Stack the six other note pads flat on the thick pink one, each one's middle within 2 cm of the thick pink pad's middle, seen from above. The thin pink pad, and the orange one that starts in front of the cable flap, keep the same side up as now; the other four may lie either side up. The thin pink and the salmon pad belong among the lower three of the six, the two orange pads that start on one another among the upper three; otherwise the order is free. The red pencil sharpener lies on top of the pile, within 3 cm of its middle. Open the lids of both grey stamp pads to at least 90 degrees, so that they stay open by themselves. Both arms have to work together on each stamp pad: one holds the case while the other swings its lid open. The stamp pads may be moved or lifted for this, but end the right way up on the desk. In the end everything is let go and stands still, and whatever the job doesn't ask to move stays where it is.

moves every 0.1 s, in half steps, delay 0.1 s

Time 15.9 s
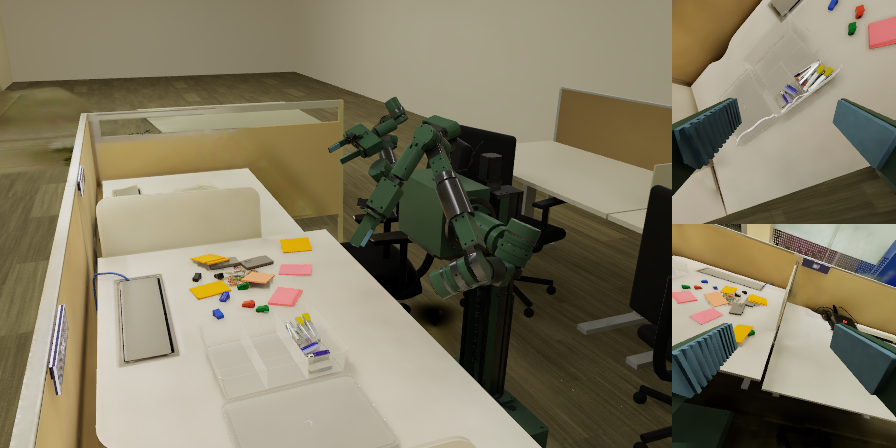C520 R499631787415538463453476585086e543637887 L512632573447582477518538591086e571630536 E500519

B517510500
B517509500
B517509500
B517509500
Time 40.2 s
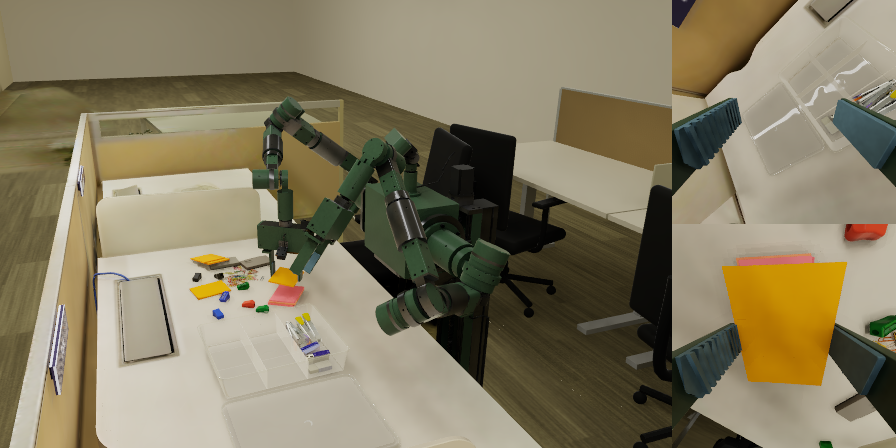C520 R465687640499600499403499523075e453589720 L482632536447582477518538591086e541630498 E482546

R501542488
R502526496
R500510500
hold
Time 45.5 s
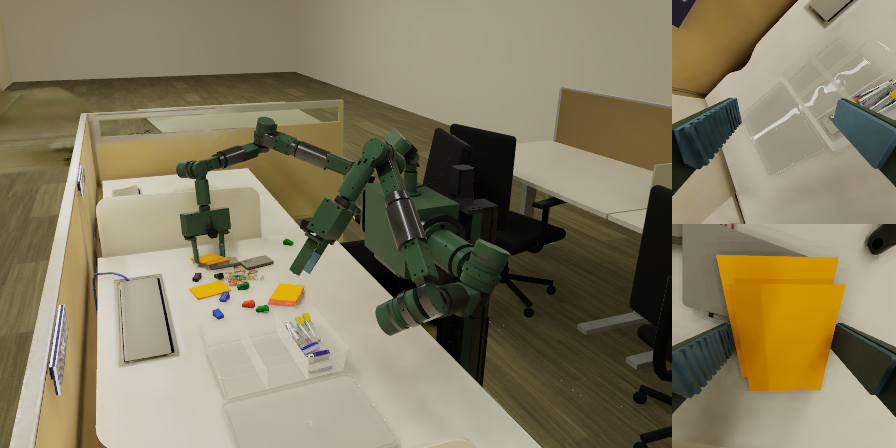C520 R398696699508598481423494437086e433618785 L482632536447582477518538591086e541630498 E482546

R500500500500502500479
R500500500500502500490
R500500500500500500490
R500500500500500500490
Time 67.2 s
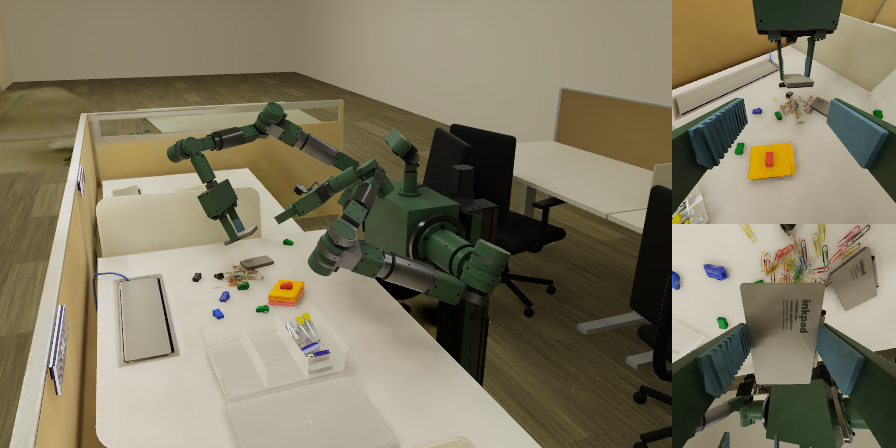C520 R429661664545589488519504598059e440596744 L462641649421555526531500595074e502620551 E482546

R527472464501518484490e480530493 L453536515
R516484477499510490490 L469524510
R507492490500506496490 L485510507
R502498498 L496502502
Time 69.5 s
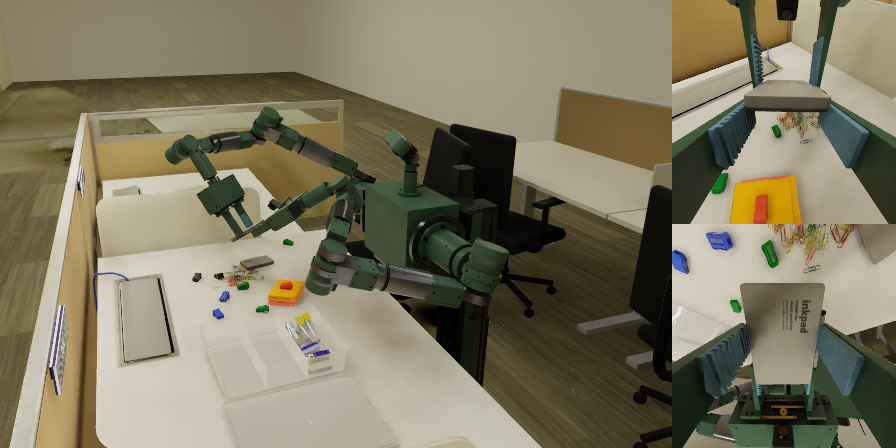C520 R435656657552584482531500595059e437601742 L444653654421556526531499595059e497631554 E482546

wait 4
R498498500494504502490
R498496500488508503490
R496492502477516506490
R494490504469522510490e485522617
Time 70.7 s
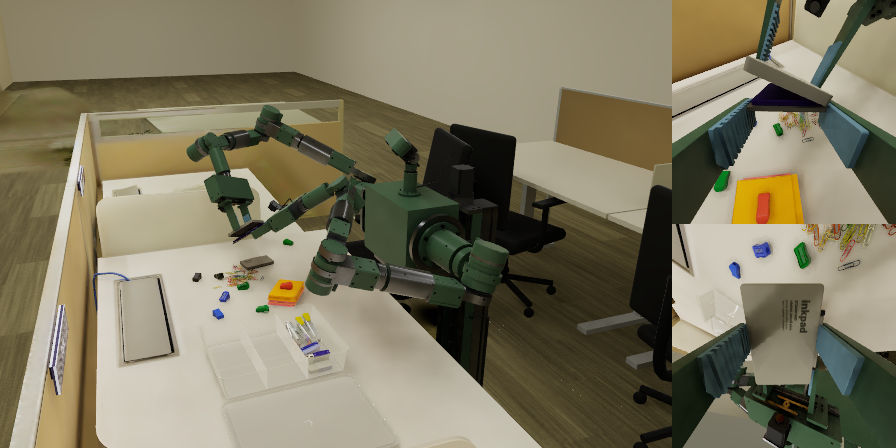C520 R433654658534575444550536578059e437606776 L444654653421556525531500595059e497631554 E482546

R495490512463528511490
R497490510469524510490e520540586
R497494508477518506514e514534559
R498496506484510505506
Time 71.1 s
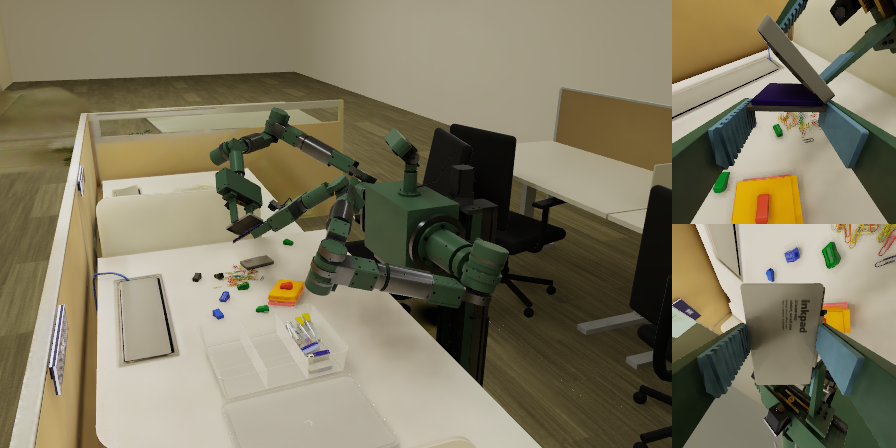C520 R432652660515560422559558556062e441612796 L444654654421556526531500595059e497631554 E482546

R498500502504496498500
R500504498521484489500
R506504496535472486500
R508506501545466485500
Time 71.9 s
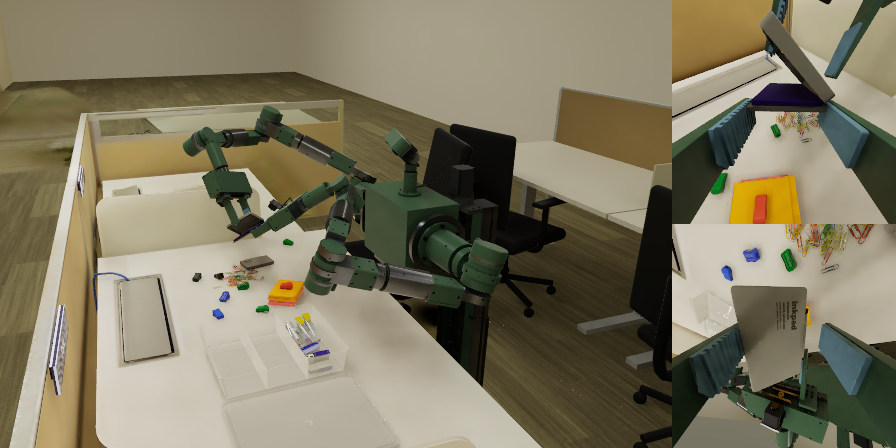C520 R433652663541579454547525585065e436606773 L444654655421556527532500595059e497631554 E482546

R498486530500500500487
R494480532500500500487
R497486518500500500460
R500496504500500500460
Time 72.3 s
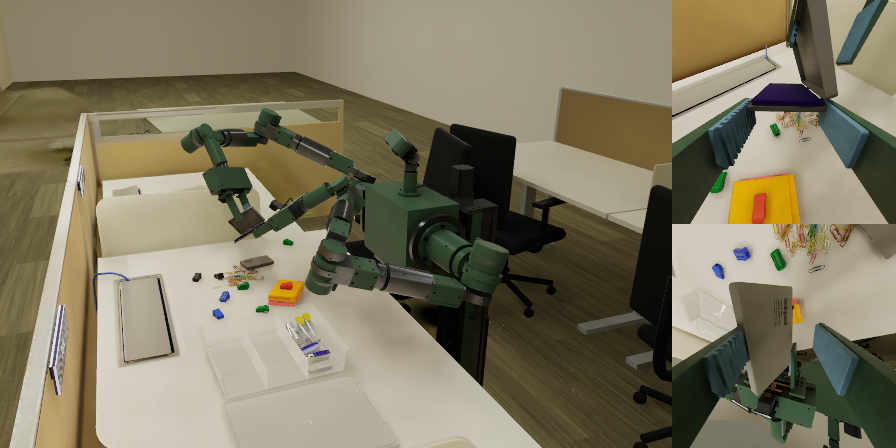C520 R433649667542579456546523586047e434608774 L445654655421556527532500595059e497631554 E482546

R500500500500500500461
R500500500500500500479
R500500500500500500494
hold
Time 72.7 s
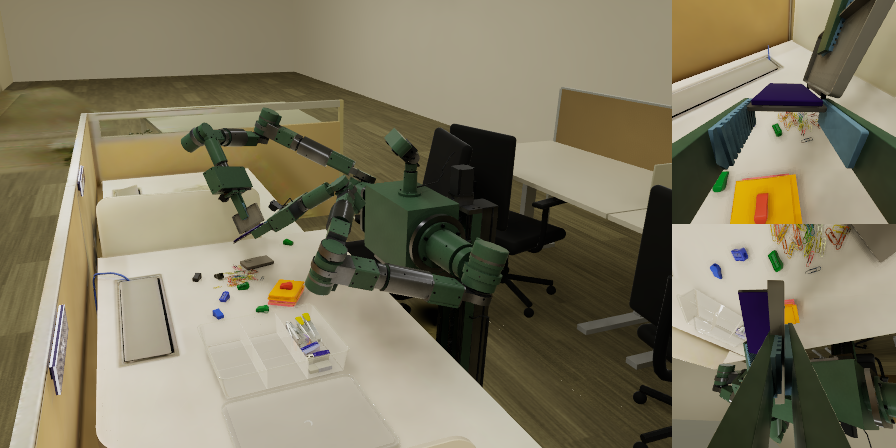C520 R434649669543580457544523587003e435608774 L444654654421556525531500595059e497631554 E482546

hold
hold
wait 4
L500498500500500500515
L500500500500500500515
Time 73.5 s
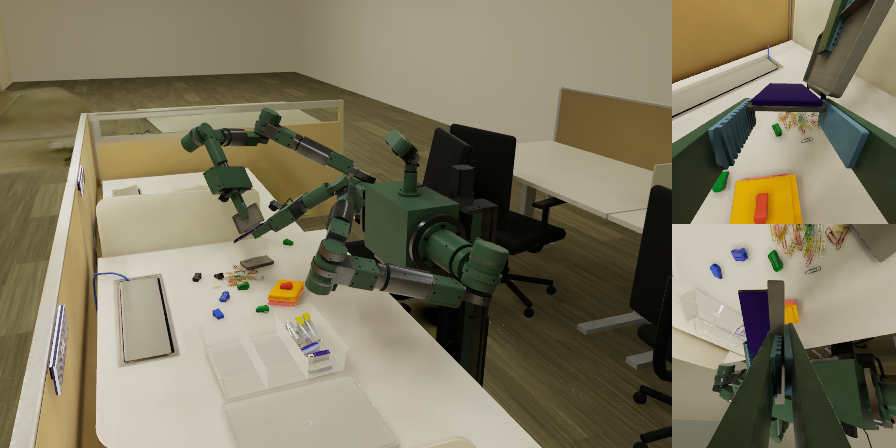C520 R434649669543580457545523586003e435608774 L444654654421556526531500595062e497631554 E482546

L500500500500500500507
hold
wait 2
L508494499
L518486495
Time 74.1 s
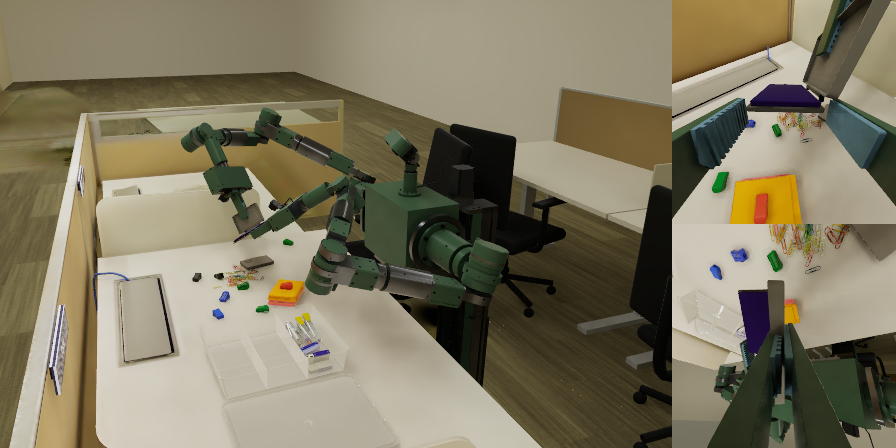C520 R434649669543580457545522586003e435608774 L445654654421556526531500595073e498630554 E482546

L539472487
L555460482
R507504509500498504498e497512510 L562454479
R515510519502496506498e500510522 L564454479
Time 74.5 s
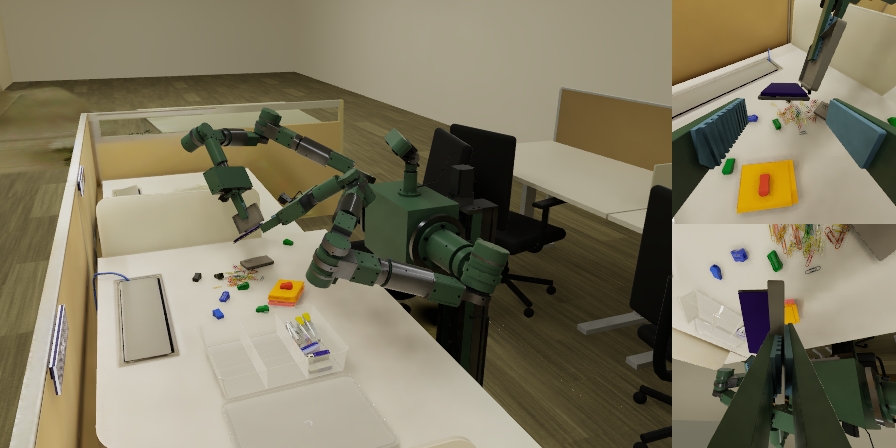C520 R434650669542580457545523586003e435608775 L453647652421556526531499595073e499626553 E482546

R531520540503494514498 L545466485
R546530558505492520498 L527478492
R555534570504490524498 L512492497
R558538577504488528498 L504496498
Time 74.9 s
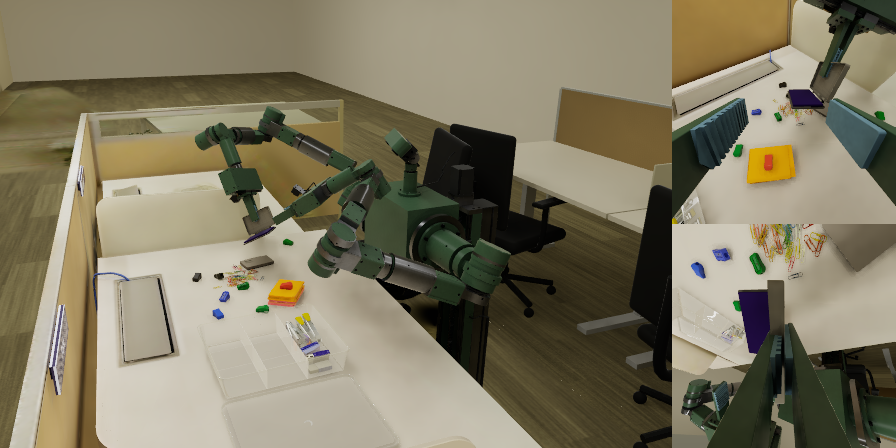C520 R442655678535585461537525590003e438608784 L461641649421556526531499595073e502620551 E482546

R560540581506488531498
R560538579506488529498
R560538577506488529498
R560538579504488528498
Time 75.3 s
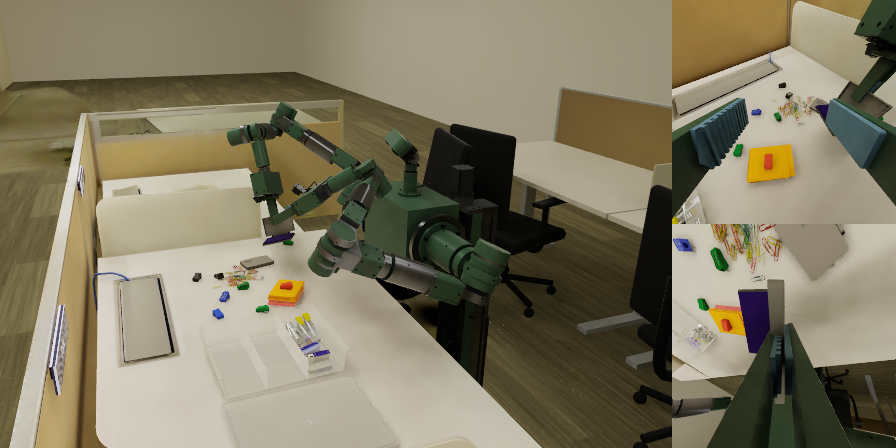C520 R455663694520593468522528593003e447606800 L462641649421555526531499595073e502620551 E482546

R560540579504486528498
R560542577506488529498e558496562
R546562558504492522498e543500545
R531580540503494516498
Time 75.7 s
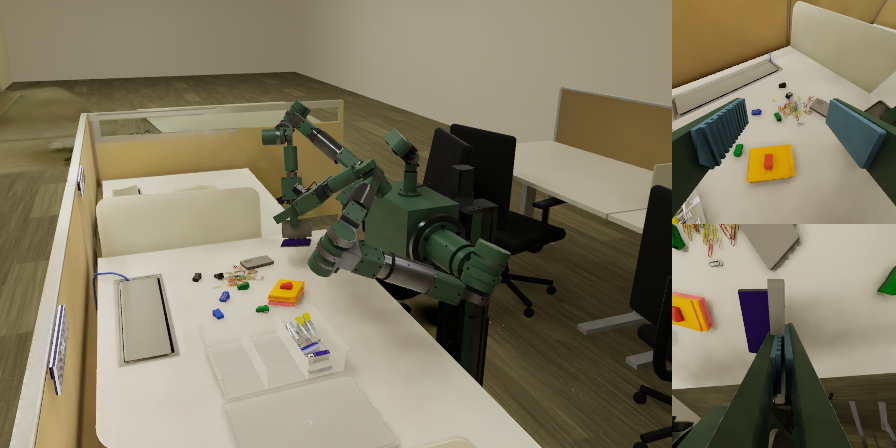C520 R467673710503596473508527596003e457606812 L462641649421555526531499595073e502620551 E482546

R514572521501496508498
R506556506
R500536500
R500522500
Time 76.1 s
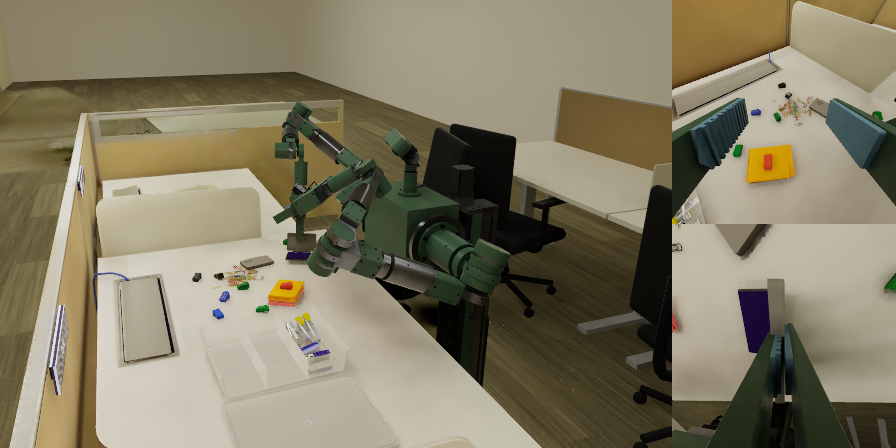C520 R470686714498596473504527596003e459608815 L462641649421555527531499595073e501620551 E482546

R500508500
hold
hold
hold
R500500500500500500518
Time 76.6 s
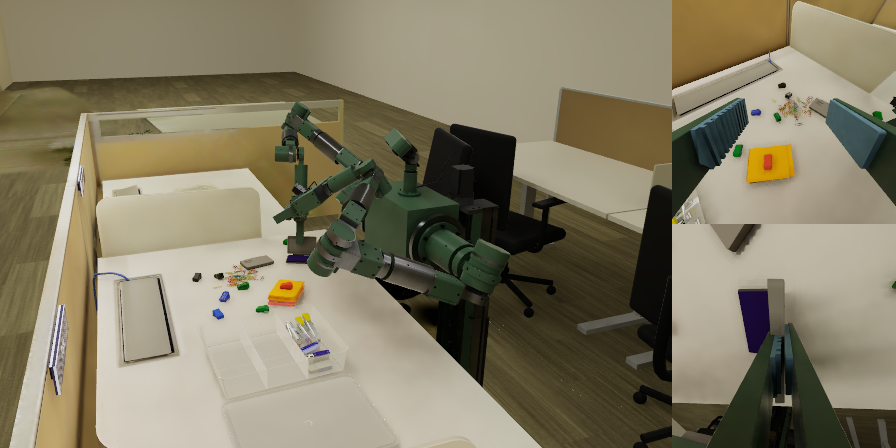C520 R470688714498596473504527596003e458608815 L462641649421555527531499595073e501620551 E482546

R500500500500500500518
R500500500500500500509
hold
hold
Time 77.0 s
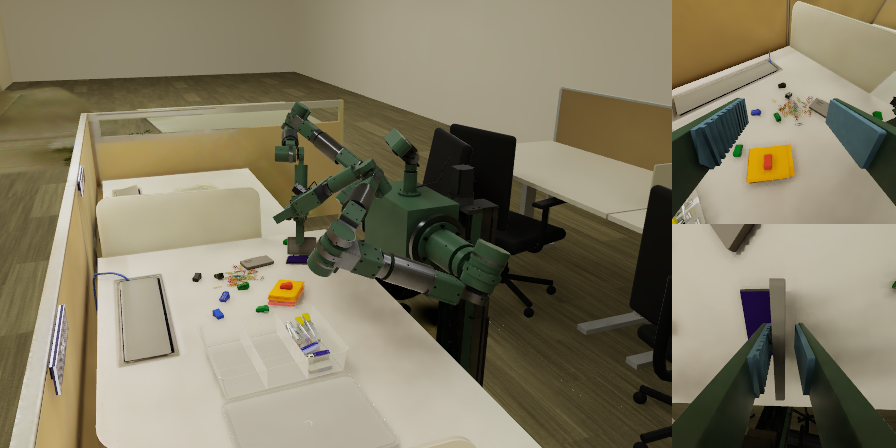C520 R470688714498596473504527596020e458608815 L462641649421555527531499595073e501620551 E482546

hold
R500486504
R499474508
R493452510502498500512
R485432507502494500512
R451456482510476503517
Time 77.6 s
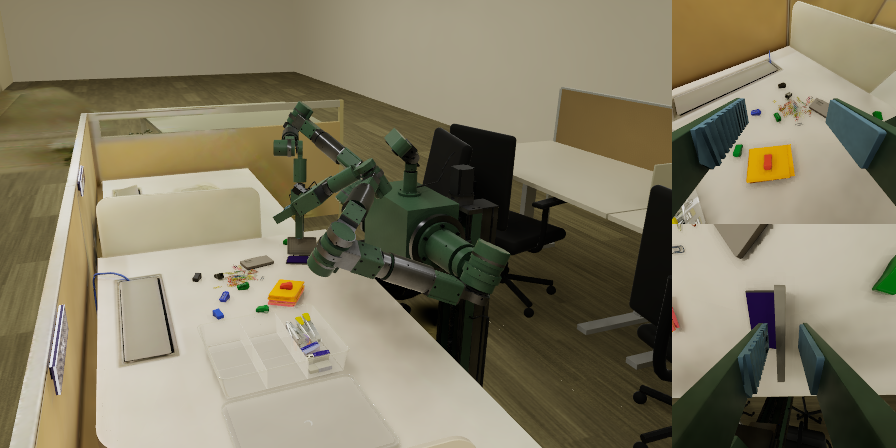C520 R469681716499597474503526596030e459608815 L462641649421555527531499595073e501620551 E482546

R423486460518462505513
R413502452520460503516
R415502452520460503512
R415504452522458504516e451476396
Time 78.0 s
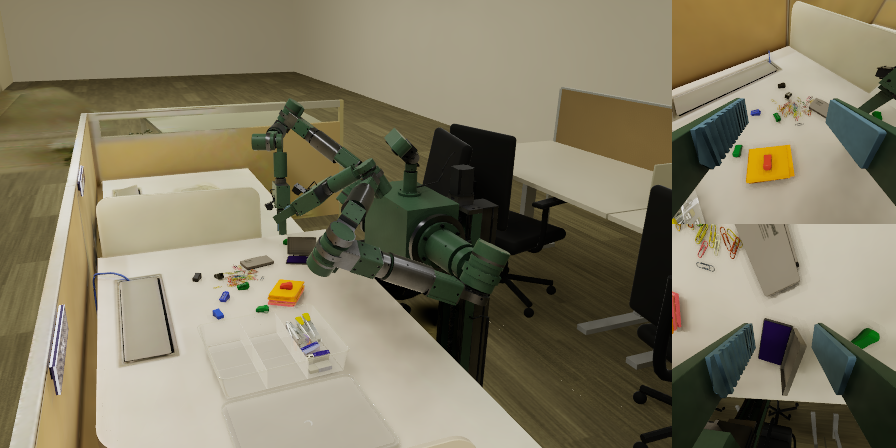C520 R454676708501599485477515596054e451604802 L462641649421555527532499595073e501620551 E482546

R413502450522458506512e457480395
R433528461516468505510
R452554471512478503506
R477552486506488500500
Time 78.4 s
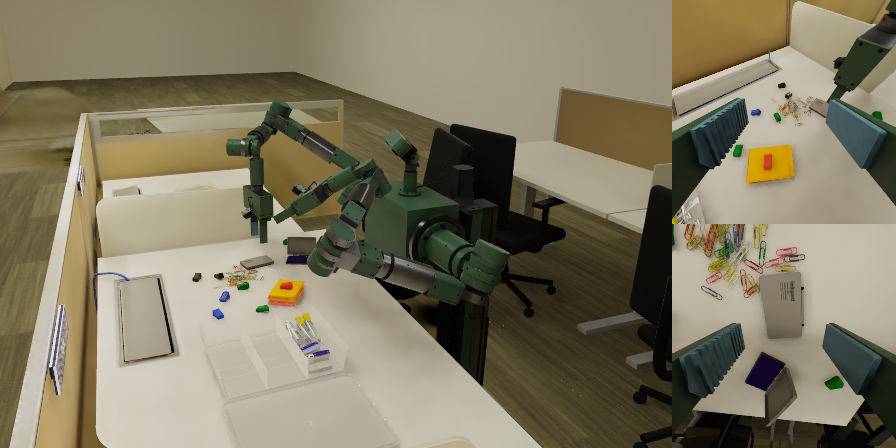C520 R438680699499600498452502588073e442602784 L462641649421555527531499595073e501620551 E482546

R494540496
R500520500
hold
hold
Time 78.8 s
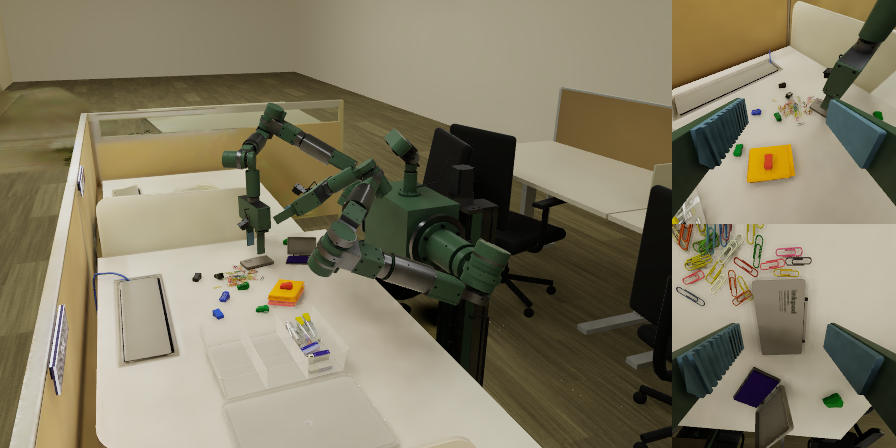C520 R436686698500600500448500586074e438605780 L462641649421555526531499595073e502620551 E482546

hold
R498514496500498498500
R495528492502496498500
R497542492
R498550494
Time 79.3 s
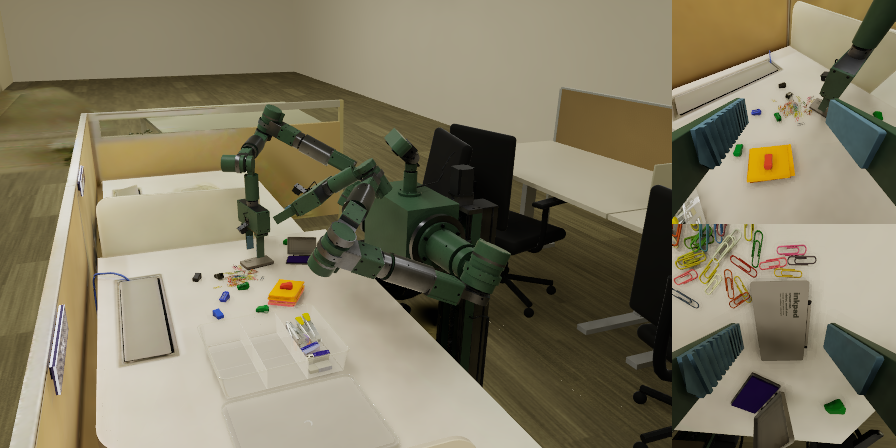C520 R435690697500600501448500585074e437606779 L462641649421555526531499595073e502620551 E482546

R500538498
R502522500
R500510500
hold
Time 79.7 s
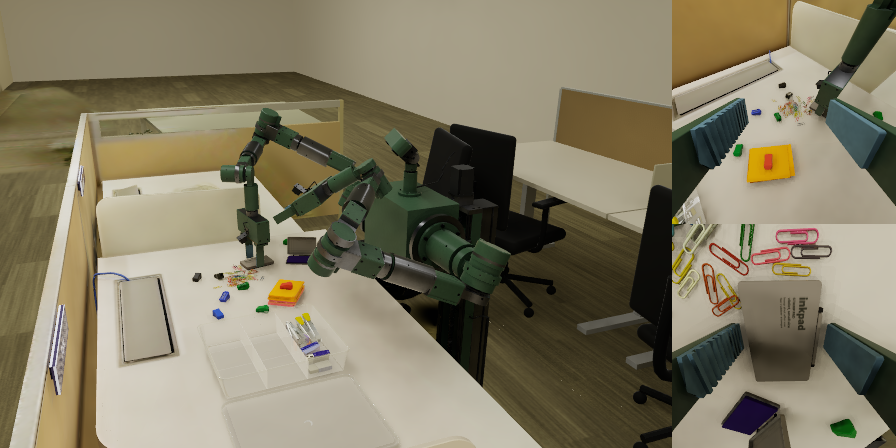C520 R435697697501600501447499585074e435609777 L462641649421555526531499595073e502620551 E482546

hold
hold
R500500500500498498472
R500500500500498498472
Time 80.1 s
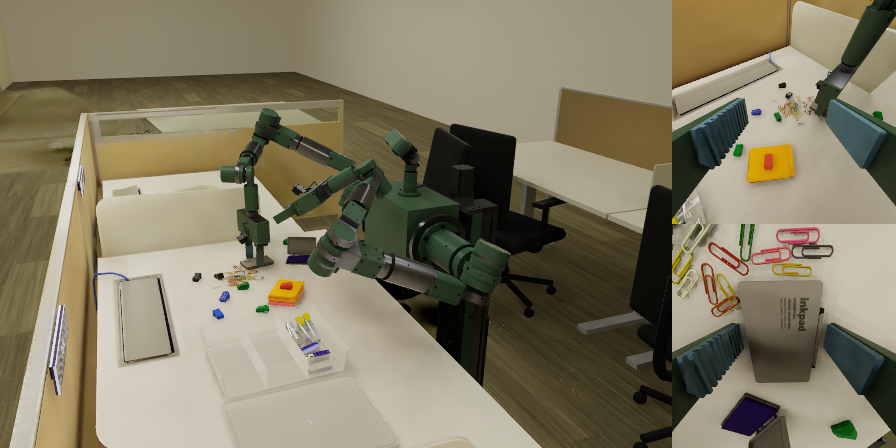C520 R435697697501600501447499585067e435609777 L462641649421555526531499595073e502620551 E482546

R502500500500500500486
R500500500500500500488
R500500500500500500488
R500500500500500500488
R500486500
R500472500
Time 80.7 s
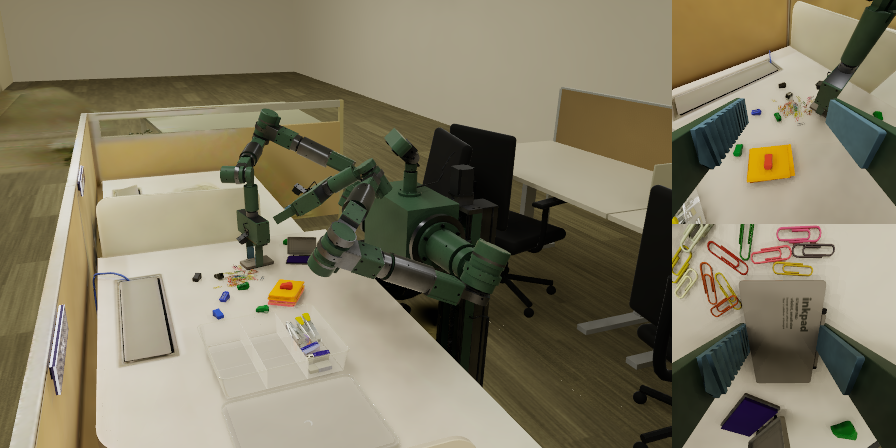C520 R435698696501600501447500585059e435609777 L462641649421555526531499595073e502620551 E482546

R499444492500506496490
R499420484501510492490
R501422458501524484490
R500432440504536476490
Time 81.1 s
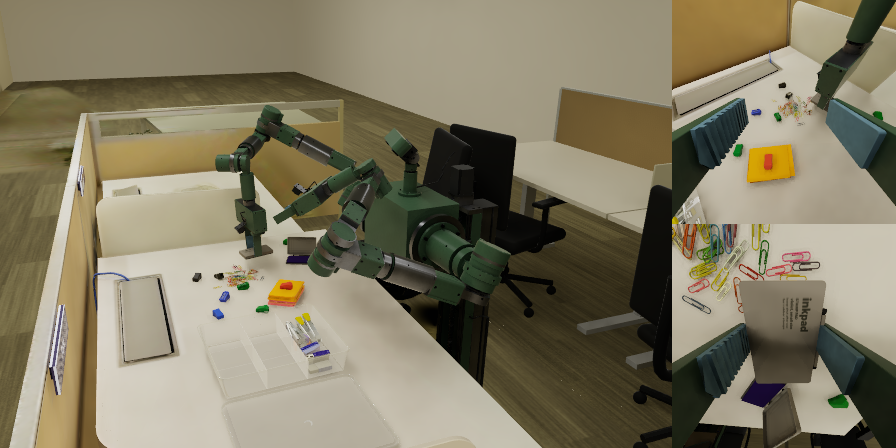C520 R435686694506600502453501588059e436606775 L462641649421555526531499595073e502620551 E482546

R501442430504540470490
R503446430504542468490
R501448428504542468490
R501448428504542470490
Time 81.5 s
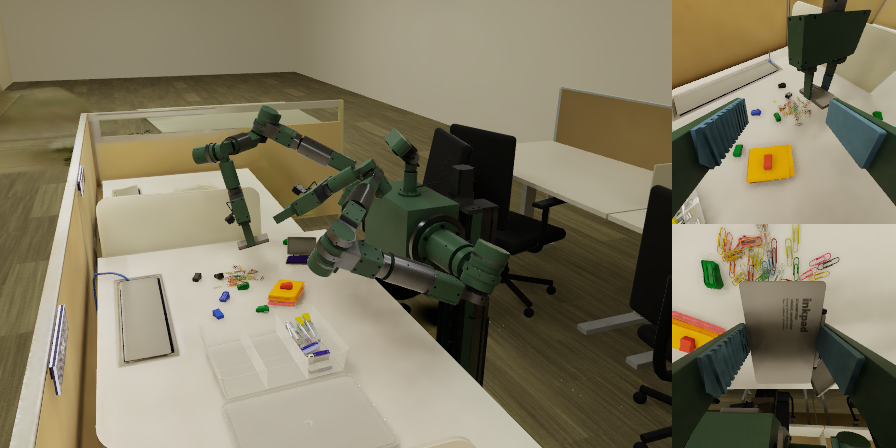C520 R434672680527596499483506598059e435605761 L462641649421555527531499595073e501620551 E482546

R503450428504542470490 L492506503
R501448428504542468490 L483514507
R501454436504536472490 L469526514
R502460444504532476490 L459534519
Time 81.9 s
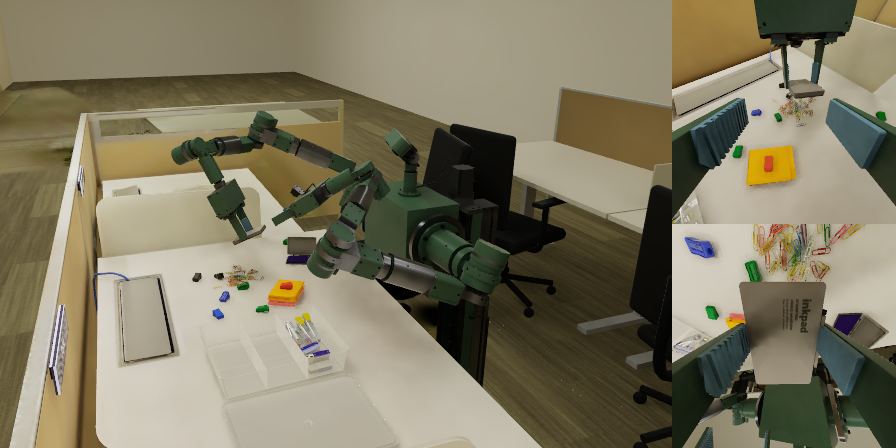C520 R434661665546588490516504599059e433607748 L459643649421555526531500595073e501621551 E482546

R501472460503522484490 L465528516500502500500
R500482474501512490490 L477520510
R501492488500506496490 L490510503
hold
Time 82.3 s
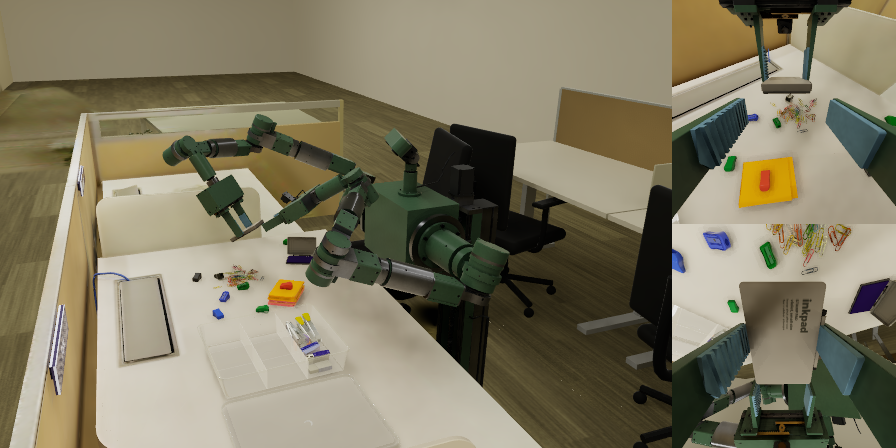C520 R434656658553583484530500595059e433608742 L453648652421555526531500595073e499626552 E482546

hold
hold
L486506505
L471514510
L467520510
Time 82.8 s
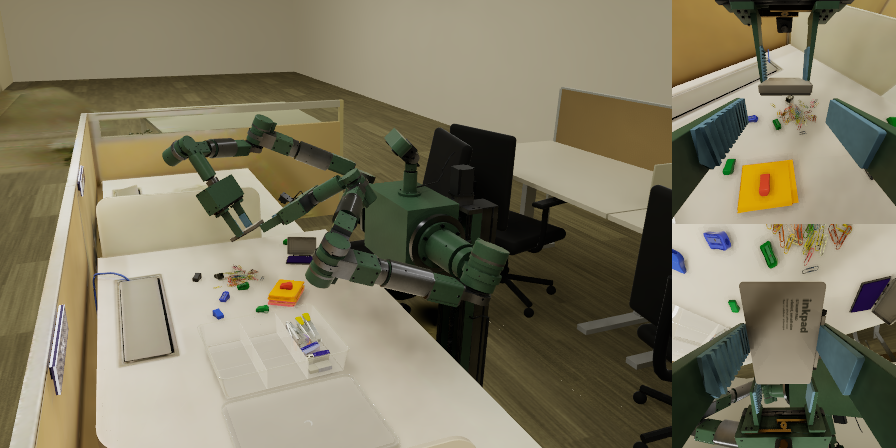C520 R434656658553583484530500595059e433608742 L451649652421555526532500595073e499627553 E482546

L467522510
L471520510
L475518508
L488510505500500500473
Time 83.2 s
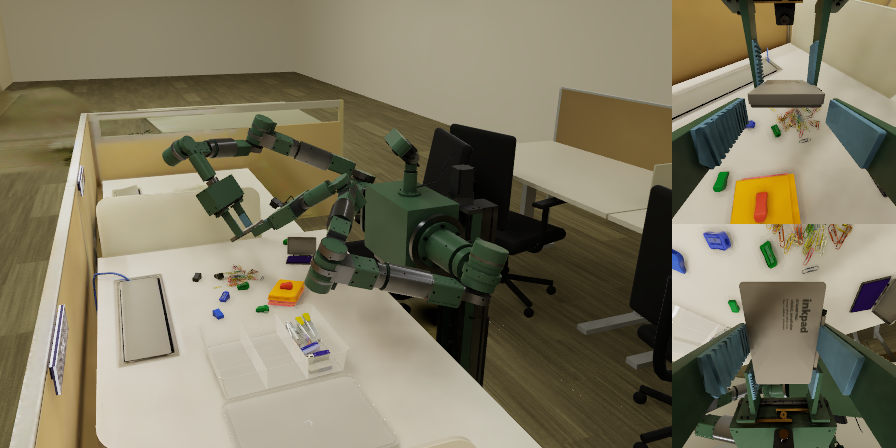C520 R434656658553583484530499595059e433608742 L445653654421555526532500595073e497630554 E482546

L498502502500500500473
L500500500500500500487
L500500500500500500488
L500498500500500500488
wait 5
R500498500494504502490
R498496500488508503490
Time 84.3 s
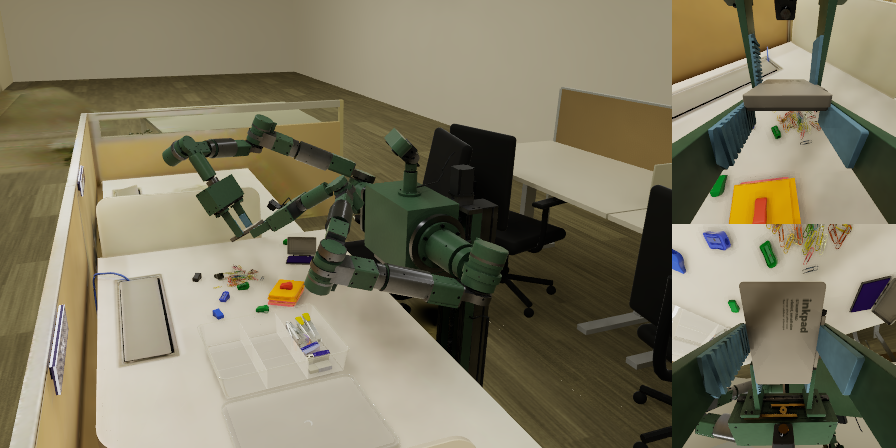C520 R435656658553583483531500595059e433608744 L444654655421556526532500595059e497631554 E482546

R496492504477516506490
R494490504469522510490
R492486505461528513490e500520636
R491486507457532515490e507532647
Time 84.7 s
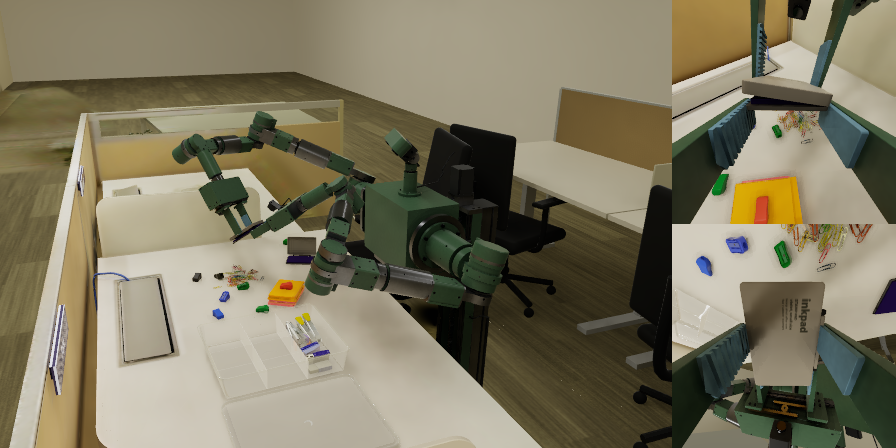C520 R434655658545581462542518589059e432609760 L444654654421556526531501595059e497631554 E482546

R491486509455532515490
R493488512457530513490
R495488512461526511490
R495490510467522512490
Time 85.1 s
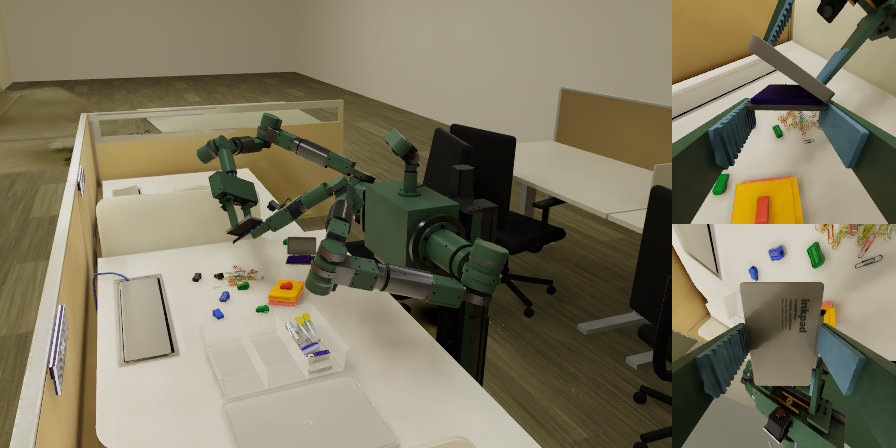C520 R433653659525567430557548567060e436615788 L443654654421556525531501595059e497631554 E482546

R495494508477516508514
R498496506486510505506
R500500502506496498500
R502502498523486492500
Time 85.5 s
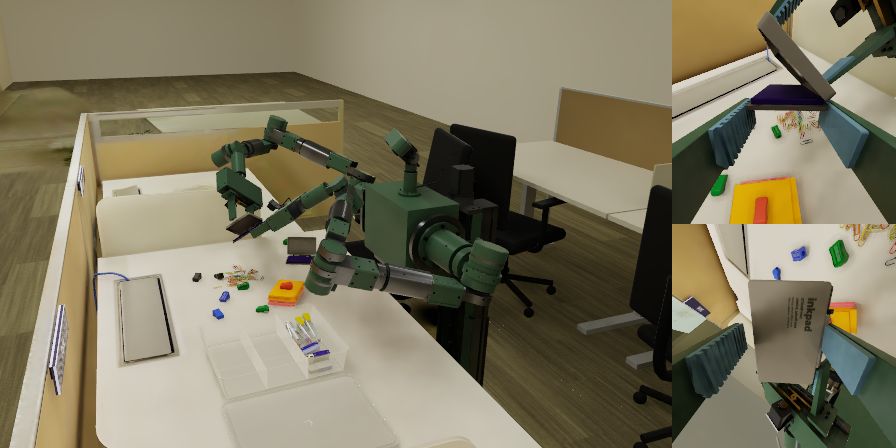C520 R432651660515558420560559554066e439618798 L443654655421556526532500595059e497631554 E482546

R504504498535476486500
R508506503545468485500
R511504509545466485500
R513502513541468487500
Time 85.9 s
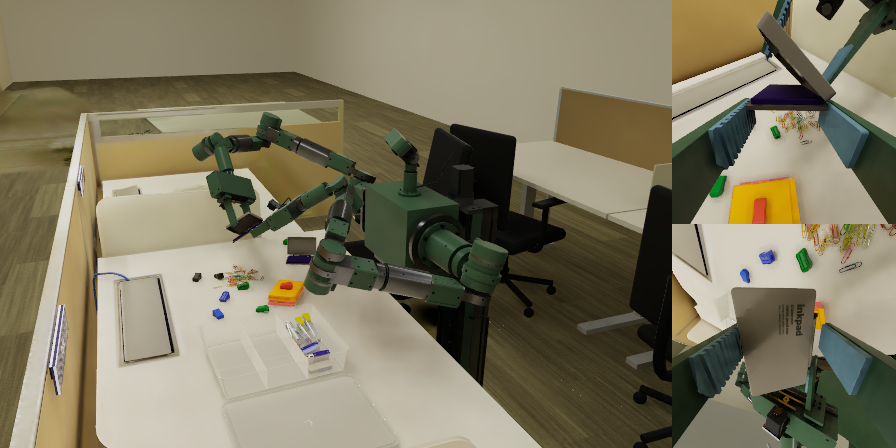C520 R432653662534575443553535577065e435613782 L443654655421556527532500595059e497631555 E482546

R509496519522482494500
R504490522506496498500
R498484530500500500487
R494478532500500500487
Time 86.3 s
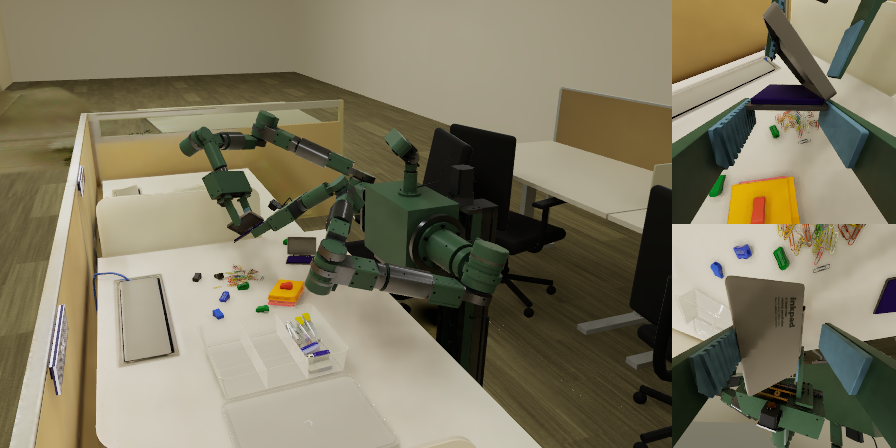C520 R434651665543580457545522587061e433610770 L444654656422556527533500594059e497631555 E482546

R497486518500500500460
R500496504500500500460
R500500500500500500461
R500500500500500500479
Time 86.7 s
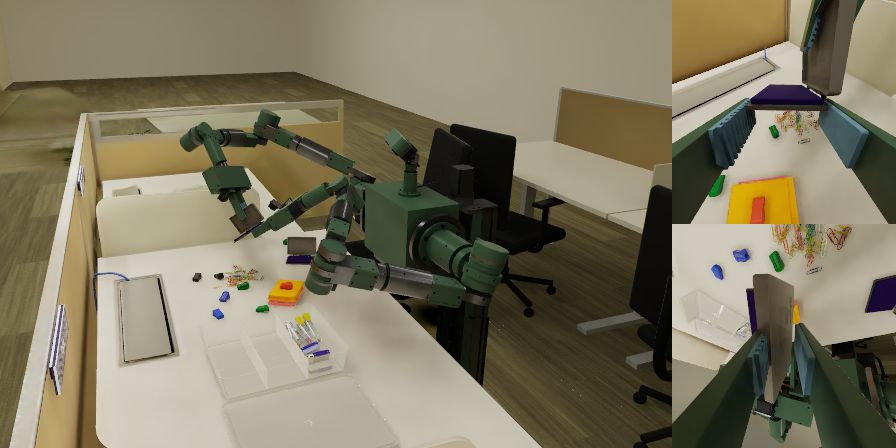C520 R433649668543580458545522587014e434609773 L444654656421556527532500595059e497631555 E482546

R500498500500500500494
hold
hold
hold
